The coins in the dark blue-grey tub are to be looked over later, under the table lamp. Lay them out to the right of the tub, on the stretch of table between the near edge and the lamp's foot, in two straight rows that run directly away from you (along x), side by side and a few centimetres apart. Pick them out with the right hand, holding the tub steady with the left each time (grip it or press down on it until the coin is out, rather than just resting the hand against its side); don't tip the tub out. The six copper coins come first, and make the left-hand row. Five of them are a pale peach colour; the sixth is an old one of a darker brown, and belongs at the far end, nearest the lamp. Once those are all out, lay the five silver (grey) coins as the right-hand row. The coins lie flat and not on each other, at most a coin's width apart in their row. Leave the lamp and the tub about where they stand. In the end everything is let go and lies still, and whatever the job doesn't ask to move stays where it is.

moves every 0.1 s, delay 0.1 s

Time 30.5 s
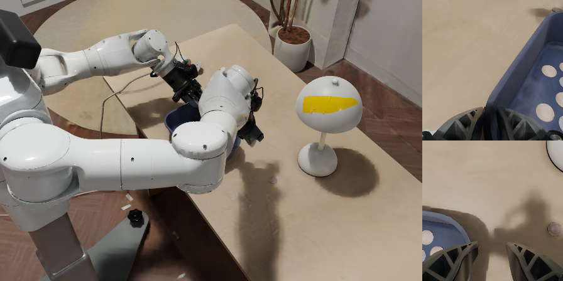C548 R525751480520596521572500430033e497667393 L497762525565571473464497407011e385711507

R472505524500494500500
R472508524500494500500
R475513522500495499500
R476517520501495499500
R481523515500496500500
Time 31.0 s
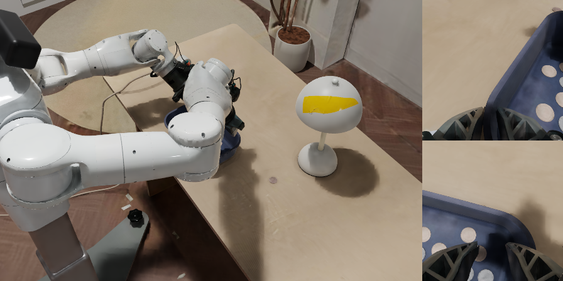C548 R512756492519595524579500438033e494670401 L497762525565571473464497407011e385711507

R487523509
R492520506500499500500
R495512503
R498511501
R500511501
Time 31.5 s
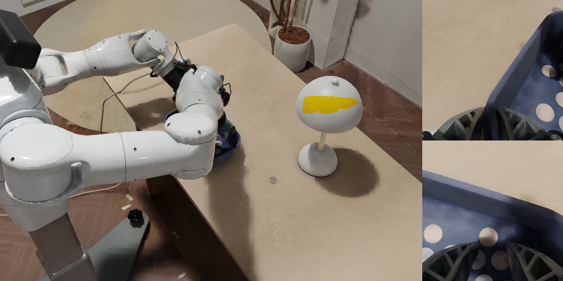C548 R508763495519595525580500440033e492674405 L497762525565571473464497407011e385711507

R499512500
R499510500
R499509500
R499509500
R499509500
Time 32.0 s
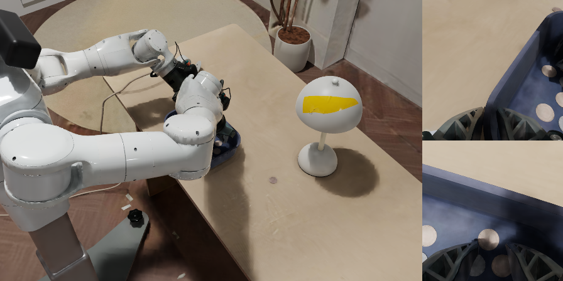C548 R508768495519595525580500440033e491676406 L497762525565571473464497407011e385711507

R499508501
R499505501
R499502500
hold
hold
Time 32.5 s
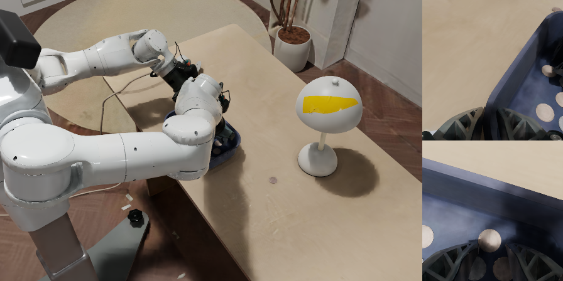C548 R508770495519595525580500440033e490677407 L497762525565571473464497407011e385711507

R500504499
R499507499
R499507498
R499505500
R500504500
R500504500
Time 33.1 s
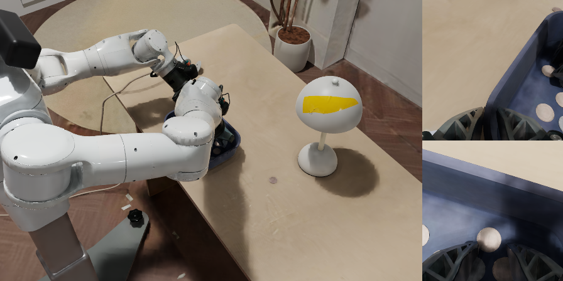C548 R508772495519595525580500440033e490678407 L497762525565571473464497407011e385711507

R500503500
R500502500
R499503500
R500500500
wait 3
R500500500500500500483
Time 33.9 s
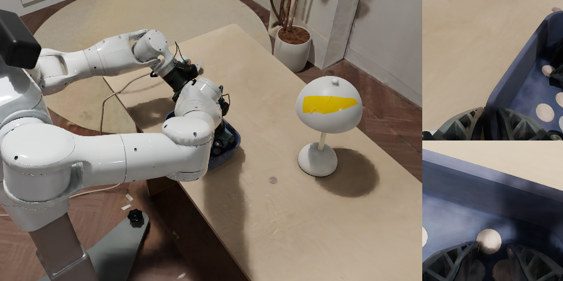C548 R508773495519595525580500440033e490679407 L497762525565571473464497407011e385711507

R500501500500500500483
R500501500500500500489
R500500500500500500494
R500500500500500500494
R500501500500500500494
R501486499500500500504
R501471499
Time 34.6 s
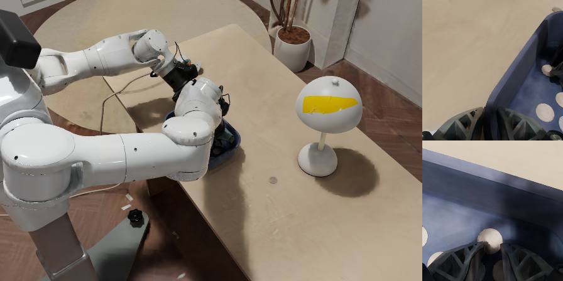C548 R508772494519595524580500440023e490678406 L497762525565571473464497407011e385711507

R505461498
R508461495
R514468487501502500500
R517471484
R519478479501502499500
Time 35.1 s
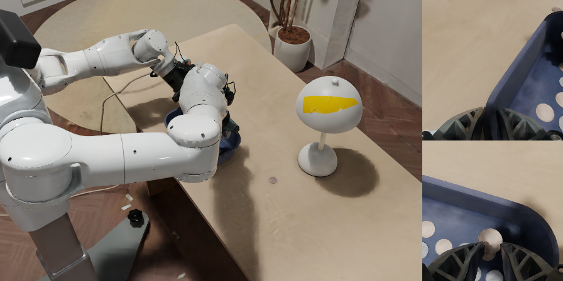C548 R512758490519595524579500439023e494671400 L497762525565571473464497407011e385711507

R521482477501503499500
R522489474
R523491474500502500500
R523495474500503500500
R523497474501503500500
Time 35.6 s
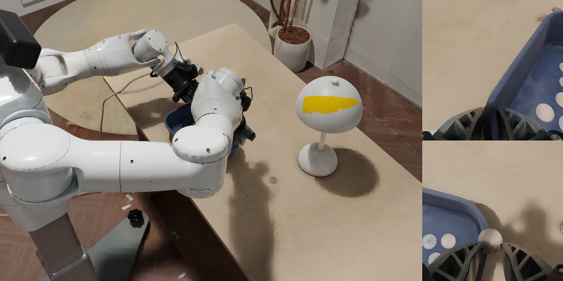C548 R524751476520595523576500435023e498667386 L497762525565571473464497407011e385711507

R523501472501503500500
R524503472
R522507473500502500500
R522511473499503500500
R520518475499503500500
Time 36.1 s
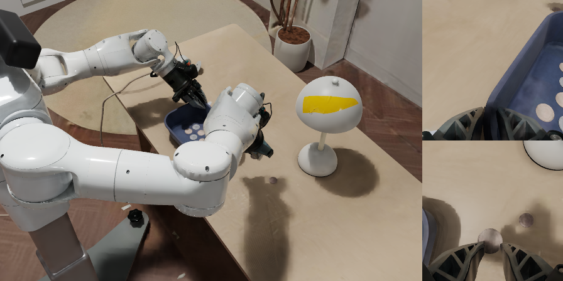C548 R534753464521595523574500433023e498666378 L497762525565571473464497407011e385711507

R518523478500503500500
R513527483
R508525488
R505521493
R502512497
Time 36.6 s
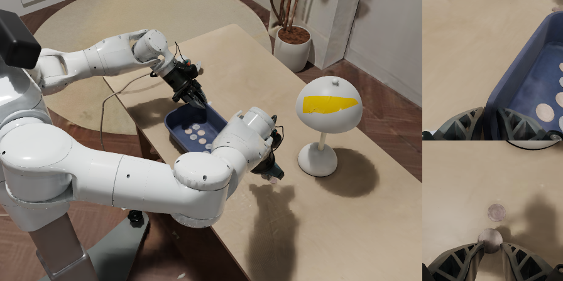C548 R541765455522595522572500430023e497670375 L497762525565571473464497407011e385711507

R501510499
R500510501
R500512500
R500509500
R500508500
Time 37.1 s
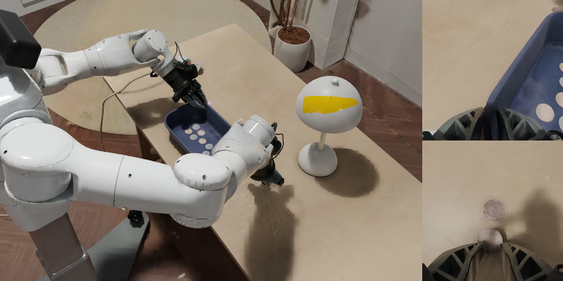C548 R542770454522595522572500430023e497673376 L497762525565571473464497407011e385711507

R500507501
R500508500
R500507500
R500504500
hold
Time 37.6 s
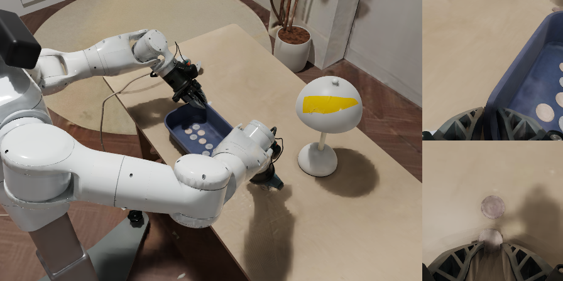C548 R541774454522595522572500430023e497674377 L497762525565571473464497407011e385711507

hold
hold
hold
R500500501500501500514
R500500501500501500511
R500485501500500500507
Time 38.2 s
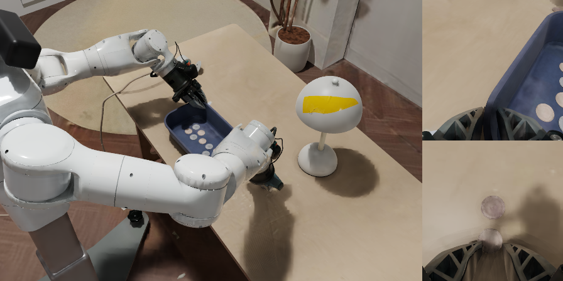C548 R541774454522595522571500430033e497673377 L497762525565571473464497407011e385711507

R499471501
R497462508501499500500
R492464512501497500500
R486469518501495500500
R483474521501494500500
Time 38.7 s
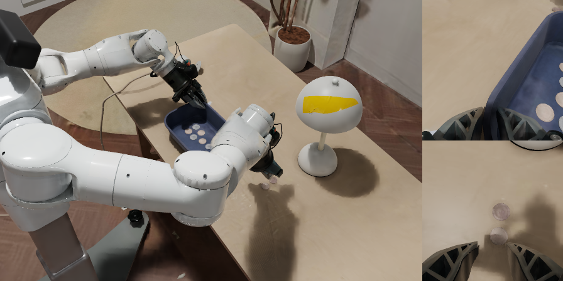C548 R539761457521595522573500432033e498669376 L497762525565571473464497407011e385711507

R479479525500493500500
R478483526500492500500
R476487528501492500500
R476490527501492500500
R475493528500492500500e500491520
